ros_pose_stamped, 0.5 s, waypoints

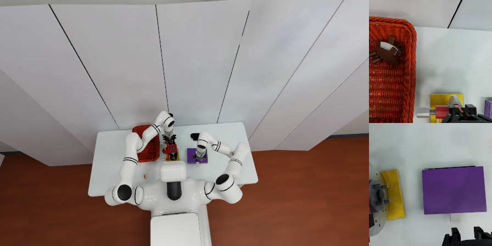R 271 -163 133, 4 0 -100, -5 -100 0, 29. L 409 27 172, 8 1 -100, 7 -100 0, 6. Camera -178 -34 1420, 50 -3 -87, -7 -100 0
right_pose: {position: {x: 0.2709, y: -0.1626, z: 0.1335}, orientation: {x: -1.000, y: 0.024, z: -0.019, w: 0.001}}
right_gripper: {position: 0.0287}
left_pose: {position: {x: 0.4088, y: 0.0270, z: 0.1724}, orientation: {x: -0.999, y: -0.035, z: -0.042, w: 0.003}}
left_gripper: {position: 0.0060}

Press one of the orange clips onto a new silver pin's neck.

right_pose: {position: {x: 0.2711, y: -0.1624, z: 0.1336}, orientation: {x: -1.000, y: 0.023, z: -0.020, w: 0.001}}
right_gripper: {position: 0.0300}
left_pose: {position: {x: 0.4087, y: 0.0267, z: 0.1688}, orientation: {x: -0.998, y: -0.036, z: -0.043, w: 0.003}}
left_gripper: {position: 0.0206}
